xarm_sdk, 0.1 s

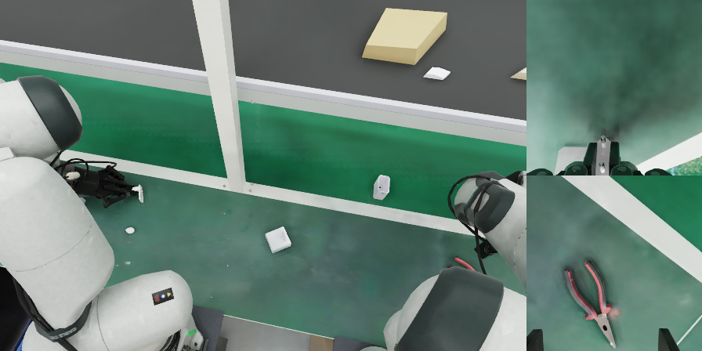R 331 -481 174, 0 -19 -98, 59 -79 15, 89. L 355 488 20, 29 -65 -70, 92 40 0, 14. Camera 5 15 950, 46 9 -89, 20 -98 0
right.set_servo_cartesian([330.6, -481.0, 173.8, 171.0, 6.5, 35.5])
right.set_gripper_position(845)
left.set_servo_cartesian([354.7, 487.9, 20.1, 180.0, 45.5, 113.6])
left.set_gripper_position(132)

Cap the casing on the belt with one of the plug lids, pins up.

right.set_servo_cartesian([330.3, -481.0, 173.9, 171.0, 6.5, 35.5])
right.set_gripper_position(844)
left.set_servo_cartesian([354.6, 488.3, 30.6, 179.9, 45.4, 113.4])
left.set_gripper_position(4)
